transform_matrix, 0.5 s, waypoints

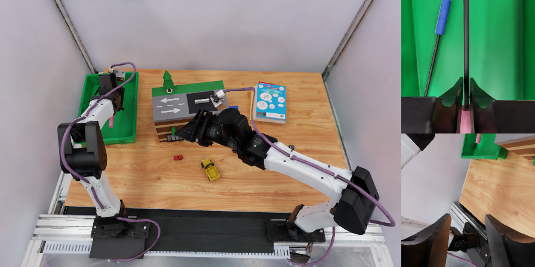R 237 82 278, 50 81 -31, 29 -49 -82, 44. L 478 396 102, 68 25 -69, 5 -95 -30, 5. Camera -164 19 960, 51 1 -86, 2 -100 0
right matrix: 0.815 0.294 0.499 0.237 -0.320 -0.490 0.811 0.082 0.483 -0.821 -0.305 0.278; gripper: 0.044
left matrix: 0.729 0.053 0.682 0.478 -0.169 -0.952 0.255 0.396 0.663 -0.301 -0.685 0.102; gripper: 0.005

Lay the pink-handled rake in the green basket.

right matrix: 0.816 0.295 0.498 0.237 -0.316 -0.493 0.810 0.083 0.484 -0.819 -0.309 0.278
left matrix: 0.777 0.000 0.629 0.465 -0.178 -0.959 0.219 0.391 0.604 -0.283 -0.746 0.029; gripper: 0.000
